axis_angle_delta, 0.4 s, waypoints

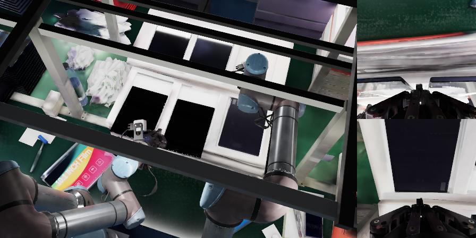R 744 -133 216, 24 -8 -97, 0 100 -9, 1. L 466 187 202, 77 -10 -63, 13 99 0, 1. Camera -91 -73 1493, 44 14 -89, 30 -95 0

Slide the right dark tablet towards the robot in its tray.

right position: 0.2 0.0 -1.8; rotation: 0.02 -0.99 0.12 5.2; gripper: 0.0
left position: -0.1 0.1 -0.3; rotation: 0.55 0.82 -0.14 0.4; gripper: 0.0
